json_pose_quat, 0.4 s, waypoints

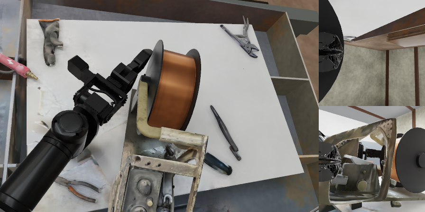R 160 -43 180, 70 71 -5, -3 -4 -100, 0. L 617 4 178, 76 -63 -13, 10 -8 99, 0. Camera 166 195 850, 37 -27 -89, -9 -96 26
{"right": {"position": [0.160, -0.043, 0.180], "rotation": [0.638, -0.670, 0.273, -0.265], "gripper": 0.000}, "left": {"position": [0.617, 0.004, 0.178], "rotation": [0.597, 0.680, 0.322, 0.280], "gripper": 0.000}}

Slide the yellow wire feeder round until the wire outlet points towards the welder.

{"right": {"position": [0.160, -0.042, 0.179], "rotation": [0.640, -0.674, 0.268, -0.253]}, "left": {"position": [0.611, 0.005, 0.175], "rotation": [0.597, 0.681, 0.321, 0.278]}}
